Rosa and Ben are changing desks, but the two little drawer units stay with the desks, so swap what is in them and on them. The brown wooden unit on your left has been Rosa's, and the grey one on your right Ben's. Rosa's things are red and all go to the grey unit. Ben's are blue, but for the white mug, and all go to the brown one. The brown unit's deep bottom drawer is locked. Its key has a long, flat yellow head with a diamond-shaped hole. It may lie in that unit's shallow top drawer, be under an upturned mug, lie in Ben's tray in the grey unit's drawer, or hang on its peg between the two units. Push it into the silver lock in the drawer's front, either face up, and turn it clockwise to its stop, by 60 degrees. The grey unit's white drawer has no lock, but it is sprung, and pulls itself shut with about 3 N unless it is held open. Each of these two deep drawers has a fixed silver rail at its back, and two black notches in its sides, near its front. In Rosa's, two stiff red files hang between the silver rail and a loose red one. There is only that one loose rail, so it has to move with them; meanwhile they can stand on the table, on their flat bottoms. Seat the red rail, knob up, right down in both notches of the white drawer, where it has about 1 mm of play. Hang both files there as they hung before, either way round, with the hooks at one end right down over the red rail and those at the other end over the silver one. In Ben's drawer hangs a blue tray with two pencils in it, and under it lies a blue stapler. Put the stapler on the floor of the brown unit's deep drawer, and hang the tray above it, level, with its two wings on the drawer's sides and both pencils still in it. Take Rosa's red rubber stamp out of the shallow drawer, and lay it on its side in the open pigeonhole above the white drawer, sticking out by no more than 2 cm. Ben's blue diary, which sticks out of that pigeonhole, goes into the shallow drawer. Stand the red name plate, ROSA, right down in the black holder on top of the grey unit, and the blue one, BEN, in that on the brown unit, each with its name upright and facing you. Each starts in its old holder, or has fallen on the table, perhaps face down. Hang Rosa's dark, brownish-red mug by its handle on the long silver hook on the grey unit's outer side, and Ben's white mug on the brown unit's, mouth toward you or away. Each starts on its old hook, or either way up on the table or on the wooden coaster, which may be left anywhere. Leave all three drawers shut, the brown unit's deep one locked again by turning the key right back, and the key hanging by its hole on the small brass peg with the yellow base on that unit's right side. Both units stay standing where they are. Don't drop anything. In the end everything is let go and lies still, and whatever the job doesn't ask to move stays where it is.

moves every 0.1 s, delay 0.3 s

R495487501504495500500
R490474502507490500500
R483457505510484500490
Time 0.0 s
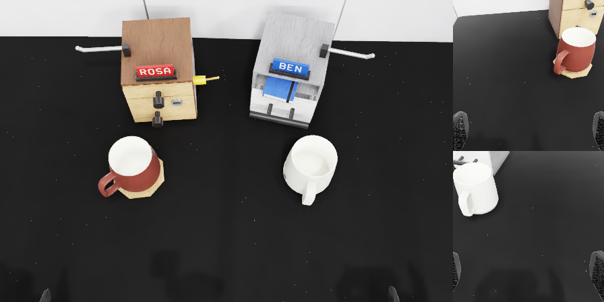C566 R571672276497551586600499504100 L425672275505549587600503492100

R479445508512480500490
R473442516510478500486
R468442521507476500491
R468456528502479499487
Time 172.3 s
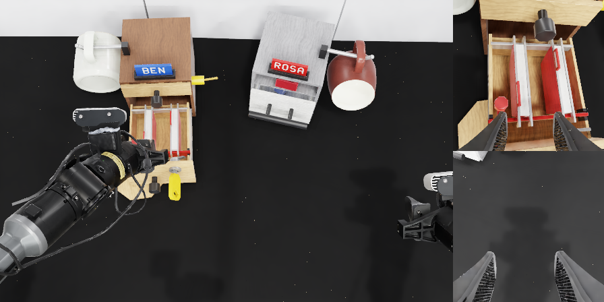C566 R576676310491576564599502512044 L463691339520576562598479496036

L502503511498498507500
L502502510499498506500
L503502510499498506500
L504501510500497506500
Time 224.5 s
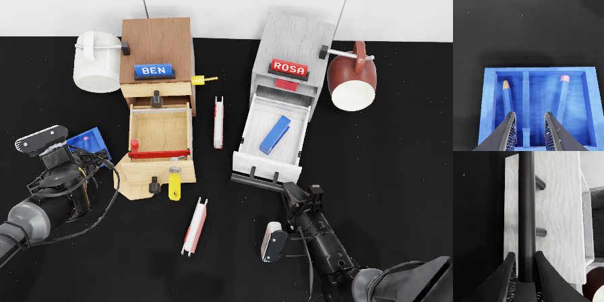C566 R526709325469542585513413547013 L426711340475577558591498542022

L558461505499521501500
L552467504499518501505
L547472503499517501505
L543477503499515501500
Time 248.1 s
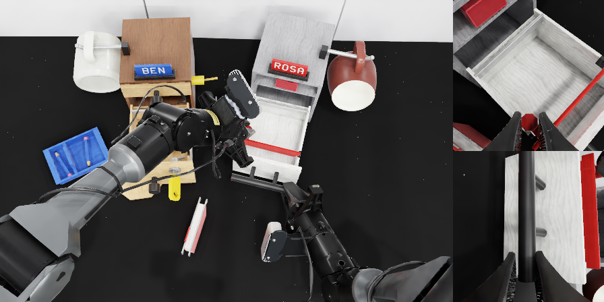C566 R526709325468542585513413547013 L511695348553577535549505413012

L502496501
L501498500
hold
hold
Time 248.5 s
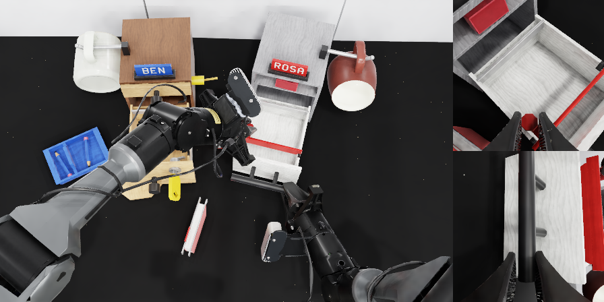C566 R526709325468542585513413547013 L511694349554577536549506413012

hold
L497501501
L495504501501499500490
L495505500
L494507499
L495505498
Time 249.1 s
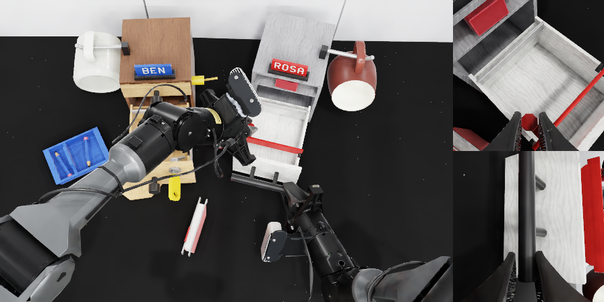C566 R526709325468542585513413547013 L512694349554576536549506413012

L496503499
L496502499
L496504499
L496505499
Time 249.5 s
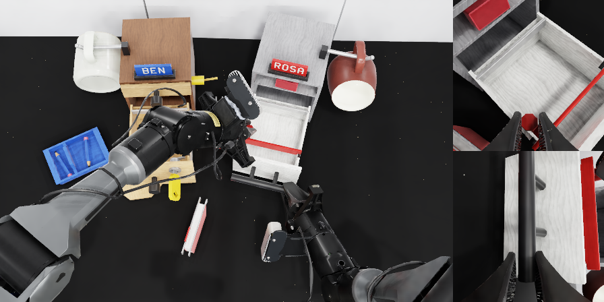C566 R526709325468542585513413547013 L511695349554576537550506414012

L496505499
L497507500
L497509500
L498510499
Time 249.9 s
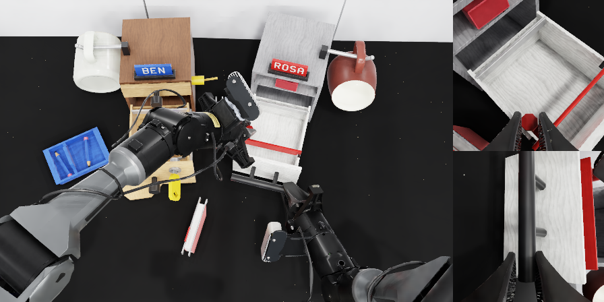C566 R526709325468542585513413547013 L511696349554576537550507414012

L499512498
L499511498
L499510498
L498510498
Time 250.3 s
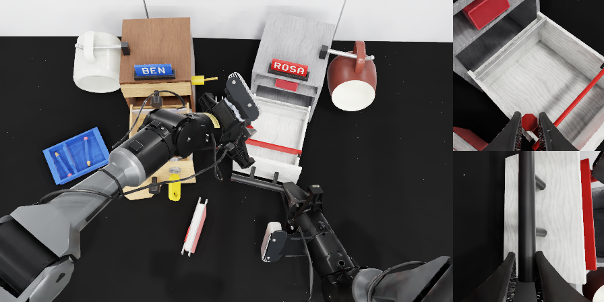C566 R526709325468542585513413547013 L511696349554575538550507414012

L498510498
L498510498
L498510498
L499509498
L499509498
L499508499
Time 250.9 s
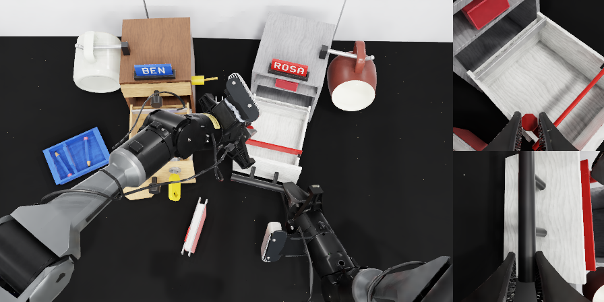C566 R526709325468542585513413547013 L511696349555575538550507414012

L499507499
L499507499
L499506499
L499506499
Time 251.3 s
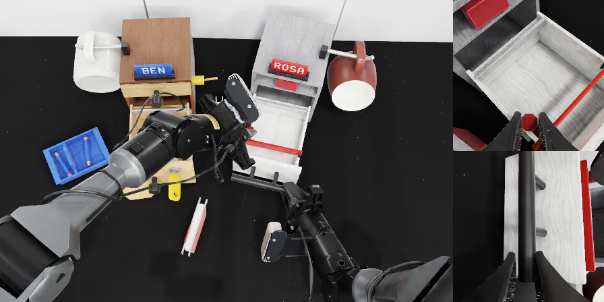C566 R526709325468542585513413547013 L511697349555574538551507414012

L499505499
L499505499
L499505499
L499505499
L499505499
L499505499
L499505499
L499505499
L499505499
L499505499
L499499499
L499494499
L499490499
L499486499
L499487499
L500483499
L500482499
L500482499
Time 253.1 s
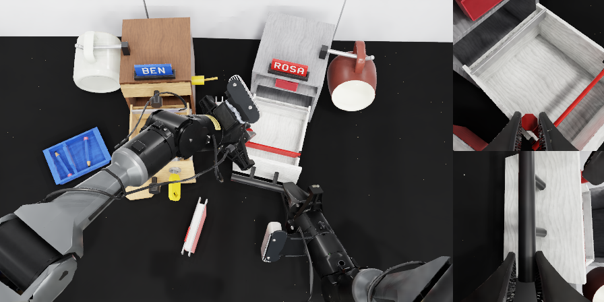C566 R526709325468542585513413547013 L511699349553576537550506414012

L500482499
L500482499
L500483499
L500484500
L500487500
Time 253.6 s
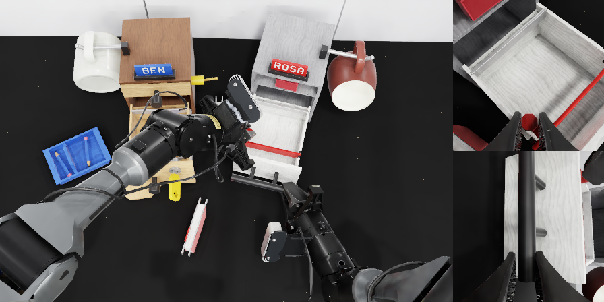C566 R526709325468542585513413547013 L511698349553577536550506414012

L501493499
L501497500
L502499502
L502500502
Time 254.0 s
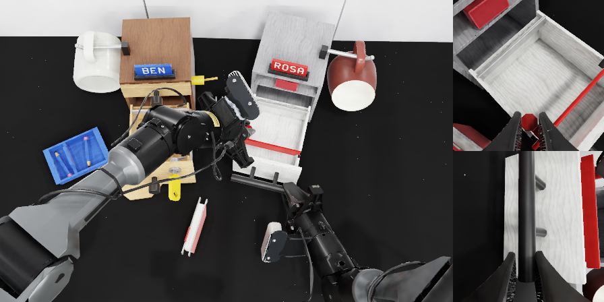C566 R526709325468542585513413548013 L511695348553577536550507413012

L502500502
L502500502
L501500502
L501500502
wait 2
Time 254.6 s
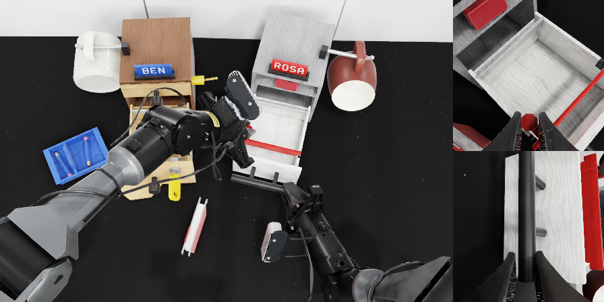C566 R526709325468542585513413548013 L511694348553576536550507413012

hold
L500503500
L500505499501500499490
L499506499502500500490
L498507497
L498505497
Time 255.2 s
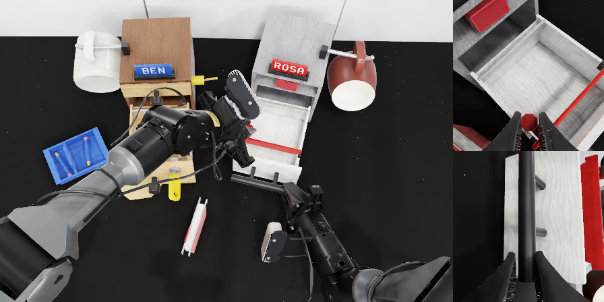C566 R526709325468542585513413548013 L511694348554576537550507414012

L499502498
L499502498
L499503498
L499504498
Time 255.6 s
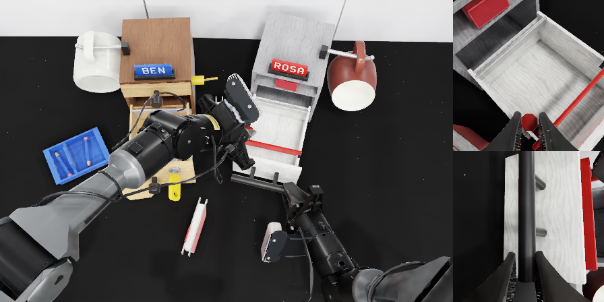C566 R526709325468542585513413548013 L511696348554575538551507414012

L498505498
L499507498
L499509498
L500510499
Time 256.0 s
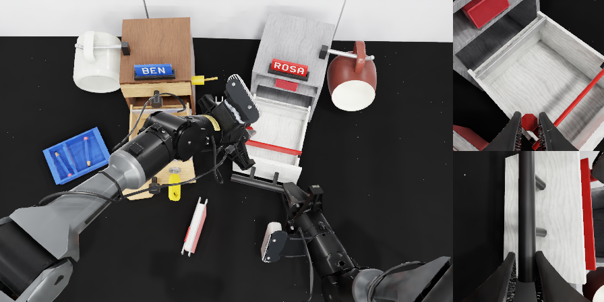C566 R526709325468542585513413548013 L511696349554575539551508414012

L500512499
L499510499
L499507499
L499505499
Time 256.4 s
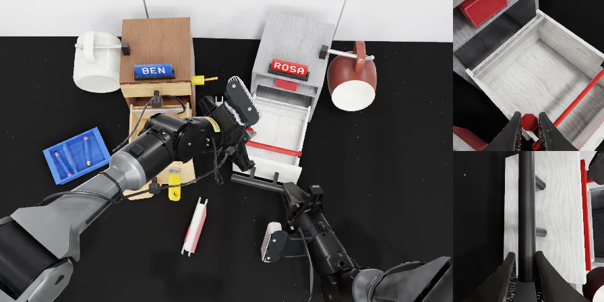C566 R526709325468542585513413548013 L511698348554574539550508414012

L499505499
L499505499
L499505499
L499505499
L499505499
L499504499
L499504499
L499504499
L499504499
L499504499
L499504499
L499503499
L499503499
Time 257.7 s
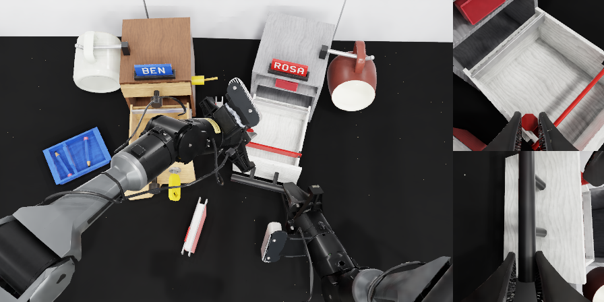C566 R526709325468542585513413548013 L512698349554574539550509414012

L499503499
L499503499
L499503499
L499503499
L499502499
L499502499
L499502499
L499502499
L499502500
L499502500
L499502500
L499502499
hold
L500502499500500500519
L500502499500500500519
L500501500500500500514
L502495500
L502496499
L502496499
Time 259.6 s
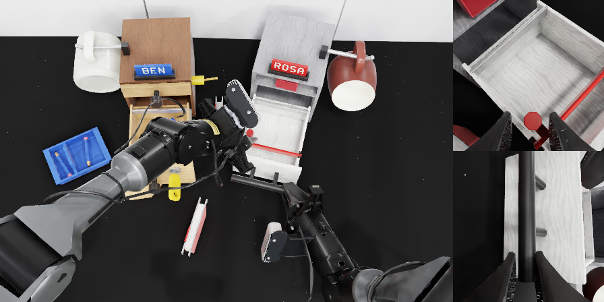C566 R526709325468542585513413548013 L511700349554575539551509414029

L502496499
L493487495500498499500
L484477492500497499500
L481477494500490498500
L481476502502484497500
L484476512505478495500
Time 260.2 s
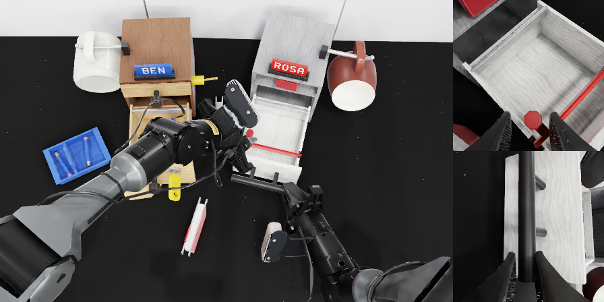C566 R526709325468542585513413548013 L510700347553575538551507414029

L488477516507477494500
L491478516507477493500
L492479516507477493500
L494480515507477492500
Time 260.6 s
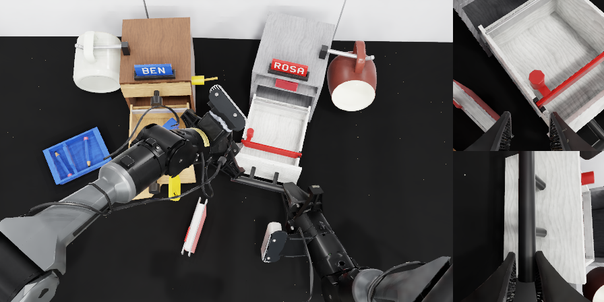C566 R526709325468542585513413548013 L503700345545578543565505424029

L495483514507478492500
L497486512506478493500
L497490510505478494500
L498495509505478494500
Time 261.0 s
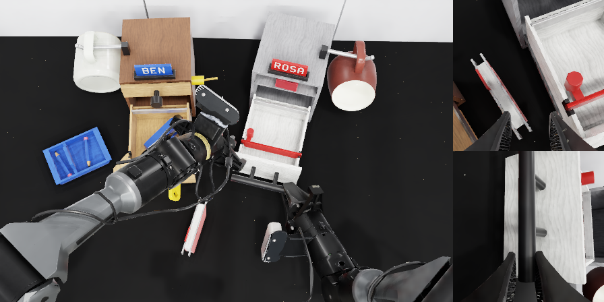C566 R526709325468542585513413548013 L499700349533576555583505444029

L499494509505479494500
L502489509505485494500
L503488508505488494500
L504488508505489494500
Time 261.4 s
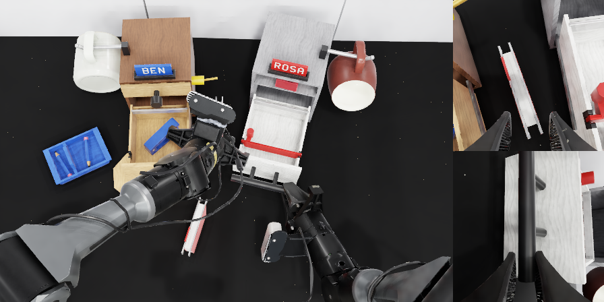C566 R526709325468542585513413548013 L496702350519575564594505467029

L505489507505487494500
L506487507504491495500
L505488507504492495500
L505488507504492495500
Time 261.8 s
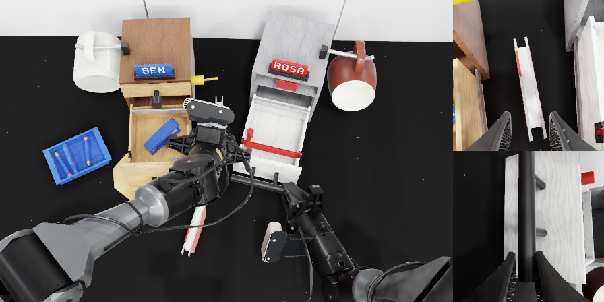C566 R526709325468542585513413548013 L495705351510574567598503482029

L506487507505494495500
L507485506505497496500
L507483506505500496500
L507483506504501496500
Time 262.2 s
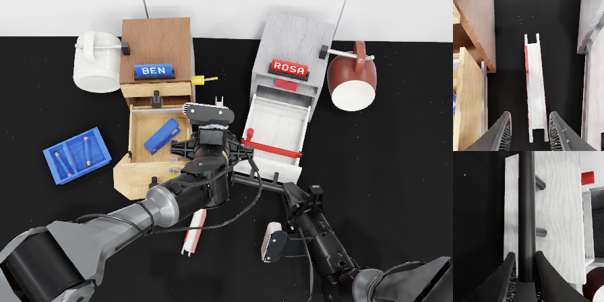C566 R526709325468542585513413548013 L494706351503574568600502493029

L508483506504501496500
L508483506504501497500
L507485506504501497500
L506488504503501497500
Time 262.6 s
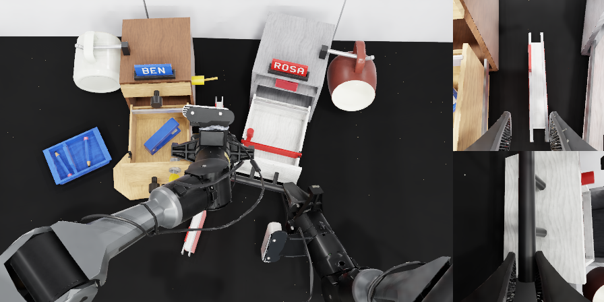C566 R526709325468542585513413548013 L494707351501573568600502496029

L503493501
L502496500
L502498500
hold
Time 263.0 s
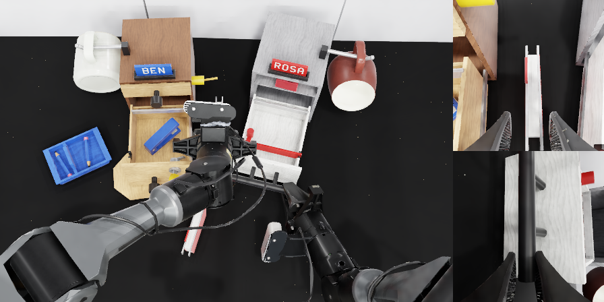C566 R526709325468542585513413548013 L495704353502571570600501496029

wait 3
L499506508
L499510515500499500500
L498511516
L496514515
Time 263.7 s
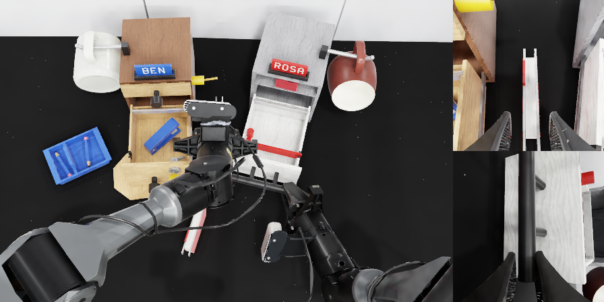C566 R526709325468542585513413548013 L496703353504570571600499496029

L496515513
L497513511
L497512509
L498511508
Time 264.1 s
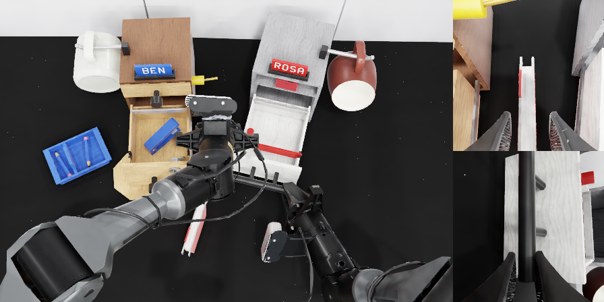C566 R526709325468542585513413548013 L496705357504570571600498496029

L498511508
L497510508
L497511508
L497511508
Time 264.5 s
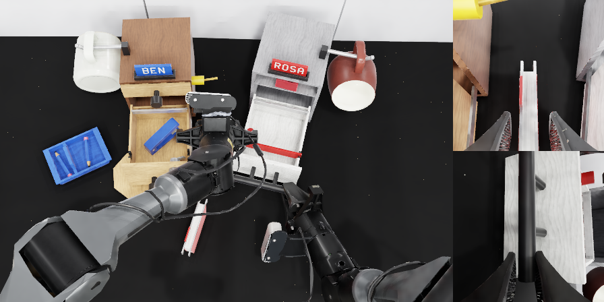C566 R526709325468542585513413548013 L496707359504570571600498497029

L496509506
L496508504
L496506502
L497505502
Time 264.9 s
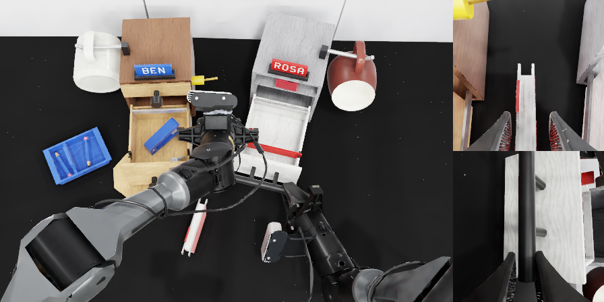C566 R526709325468542585513413548013 L497709361504570571600498497029

L497505502
L497506501
L497505501499499502471
L498503501499499501471
L498502501500499501484
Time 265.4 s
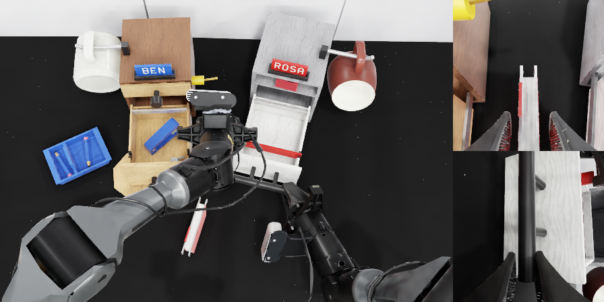C566 R526709325468542585513413548013 L496710362504570571600498497029

L499501500500499500486
L499501499500499500486
L499501499500500500486
hold
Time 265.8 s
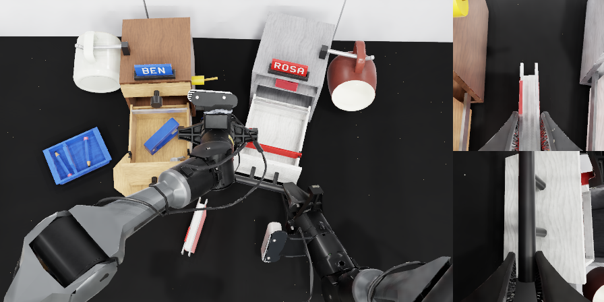C566 R526709325468542585513413548013 L496710362504570571600499496016

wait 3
L500486498
L501472497499502501490
L502452492500504500490
L503434489501506499490
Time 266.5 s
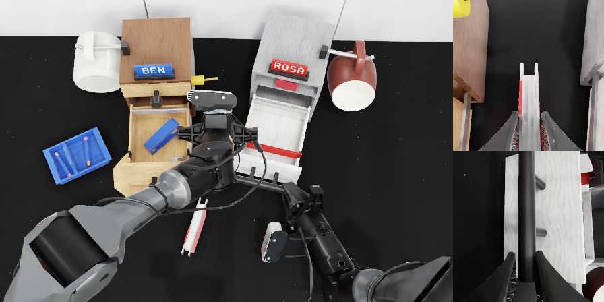C566 R526709325468542585513413548013 L496710362503570571600499496016

L516430485501508498490
L530434481501510498490
L542456480500510498490
L547475482499509498490
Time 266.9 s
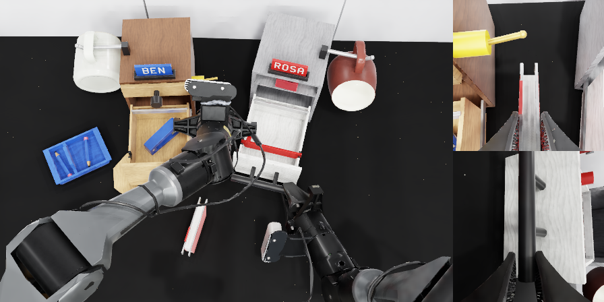C566 R526709325468542585513413548013 L496698360505571571600501493016

L548488484499508499490
L545497486499507500490
L541499488499506500490
L536498490499505499490
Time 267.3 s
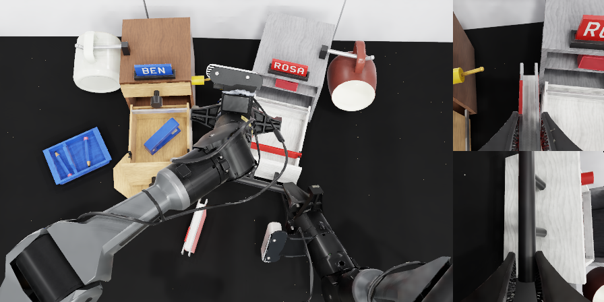C566 R526709325468542585513413548013 L508684356512570571599500483016

L530497492500505498490
L524496493500504498490
L519498496500503498490
L516500498
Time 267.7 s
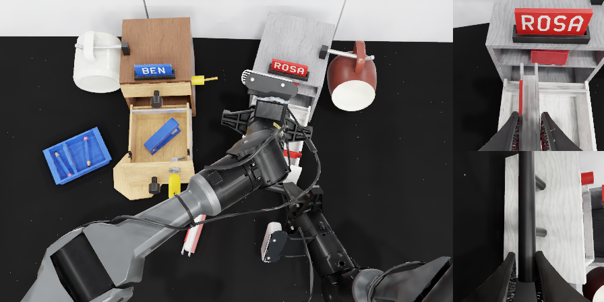C566 R526709325468542585513413548013 L520686353515571569598501478016

L513501499
L512501499
L512500498
L512500498500503498490
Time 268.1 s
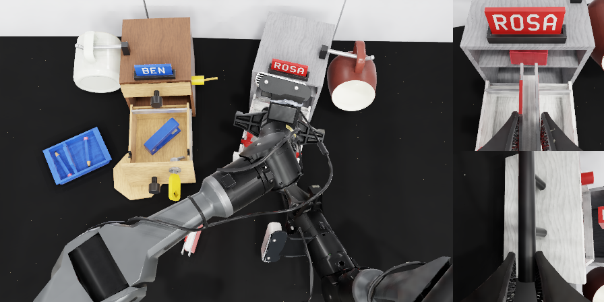C566 R526709325468542585513413548013 L524687353516570569597501476016

L512499498500503498490
L510497498500502498490
L509494498500502497490
L507493497500502498490
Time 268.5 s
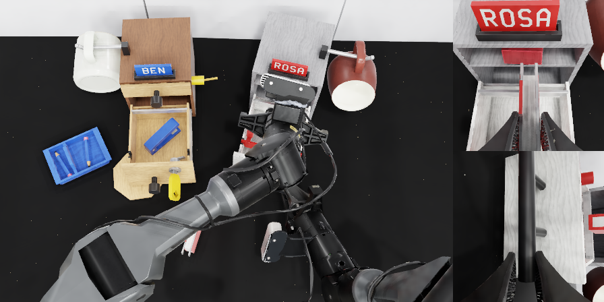C566 R526709325468542585513413548013 L526689354516571569597502476016

L507493496
L506493497
L506493497
L505495497
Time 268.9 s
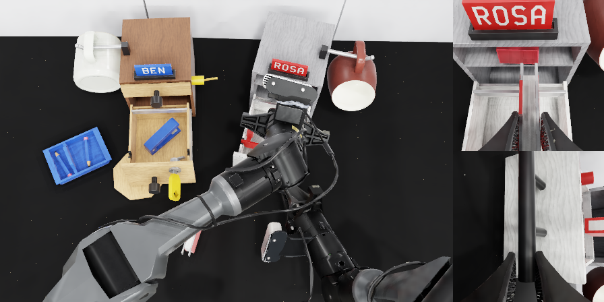C566 R526709325468542585513413548013 L527690354517571569597502475016

L503496497
L502499498
hold
hold
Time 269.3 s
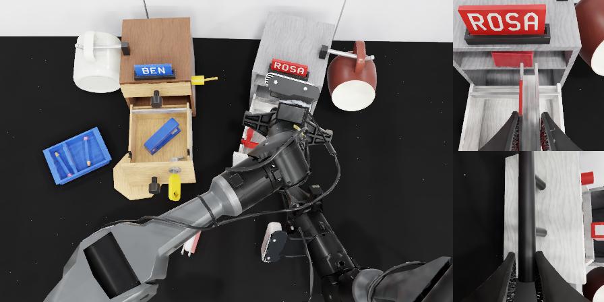C566 R526709325468542585513413548013 L528689354518571568597500474016

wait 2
L498502502500499499490
L497504504501499498490
L497504504
L498502504
L497499505
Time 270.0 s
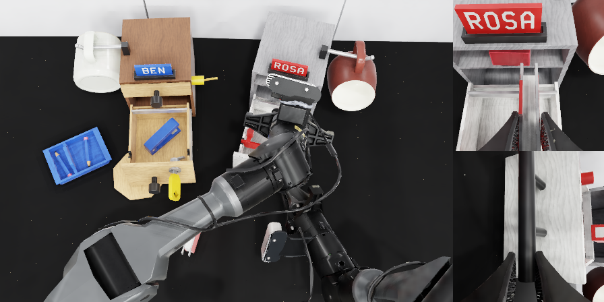C566 R526709325468542585513413548013 L529689353519571568596500474016

L497498505
L497499505
L498500504
L498503504
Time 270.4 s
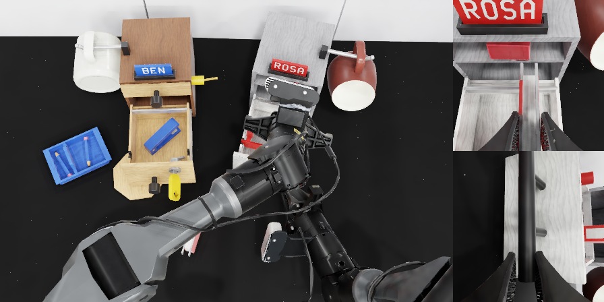C566 R526709325468542585513413548013 L529691353519571568597499474016

L498507504
L498511504
L498513504
L498513504
